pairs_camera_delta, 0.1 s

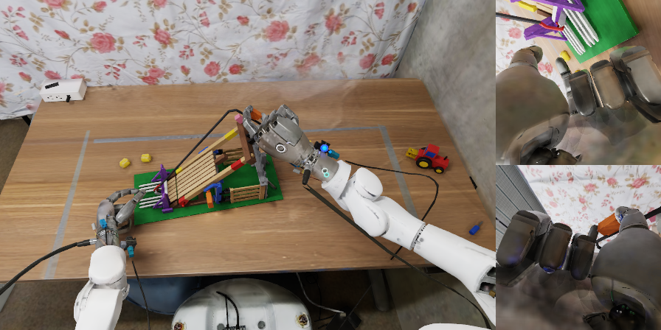R 25 -126 794, -28 -76 59, 65 30 70, 30, tips -45 -146 239, -44 -186 241, -19 -148 138, 2 -149 134, 22 -157 126. L -306 75 938, 60 -37 71, -75 3 66, 22, tips -70 153 225, -69 183 225, -35 155 127, -17 158 124, 2 165 116. Camera 896, 0 -56 -83

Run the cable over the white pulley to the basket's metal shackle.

R: position x=+17 y=+11 z=+21 rotation rx=-0.7 ry=-2.4 rz=+1.7 grip=-30 index index_x=+0 index_y=+0 index_z=+0 middle middle_x=+0 middle_y=+0 middle_z=+0 ring ring_x=+0 ring_y=+0 ring_z=+0 little little_x=+0 little_y=+0 little_z=+0 | L: position x=+0 y=+0 z=+0 rotation rx=+0.0 ry=+0.0 rz=-0.1 grip=+2 thumb thumb_x=+0 thumb_y=+0 thumb_z=+0 index index_x=+0 index_y=+0 index_z=+0
